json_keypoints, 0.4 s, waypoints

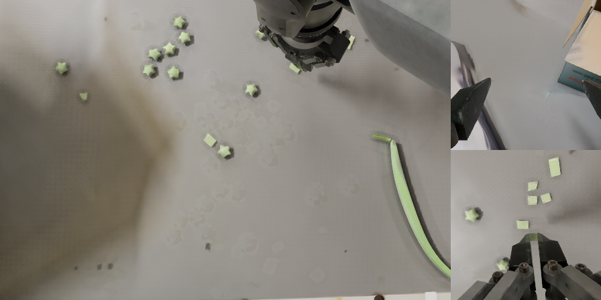R 429 -215 38, 0 0 -100, -48 -88 0, 9. L 289 580 254, 71 -39 -59, -47 -88 1, 88. Camera 146 -197 857, 21 8 -97, 3 -100 -8
{"right": {"points": [429.2, -214.6, 157.6, 436.1, -201.8, 37.6, 422.2, -227.5, 37.6]}, "left": {"points": [204.1, 627.0, 325.4, 263.3, 532.8, 255.1, 314.4, 628.1, 253.7]}}

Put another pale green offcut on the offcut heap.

{"right": {"points": [436.4, -228.0, 146.9, 442.6, -216.8, 26.9, 429.4, -240.2, 27.0]}}
